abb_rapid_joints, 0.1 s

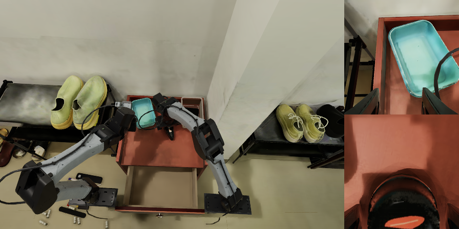R joints 40 135 113 -62 4 21, 377 -13 396, 11 1 -99, 31 -95 3, 79. L joints -34 74 52 -24 -25 -23, 334 173 542, 75 1 -66, 0 -100 -1, 42. Camera -103 -37 1345, 50 0 -86, 5 -100 2
T_ROB_R: MoveAbsJ [39.6,135.3,112.5,-61.9,3.7,21.3], vmax, fine, tool0;
T_ROB_R: g_MoveTo 79.3;
T_ROB_L: MoveAbsJ [-33.9,74.5,51.7,-23.8,-25.4,-23.4], vmax, fine, tool0;
T_ROB_L: g_MoveTo 41.6;

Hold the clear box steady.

T_ROB_R: MoveAbsJ [39.2,135.3,110.9,-60.6,2.1,20.1], vmax, fine, tool0;
T_ROB_R: g_MoveTo 80.4;
T_ROB_L: g_MoveTo 40.1;
